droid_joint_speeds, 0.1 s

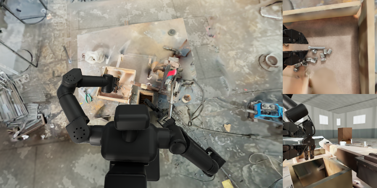R joints 49 -52 11 -138 -109 0 11, 278 -79 210, 70 70 -14, -10 -10 -99, 17. L joints -94 37 -127 -105 -144 -45 33, 407 201 39, 0 0 -100, 99 -16 0, 18. Camera 1 -44 1254, 30 1 -95, 6 -100 1

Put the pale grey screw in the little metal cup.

[0.00, 0.00, 0.00, 0.00, 0.00, 0.00, 0.00, 0.84, 0.06, -0.02, -0.01, 0.07, -0.03, 0.05, -0.02, 0.85]
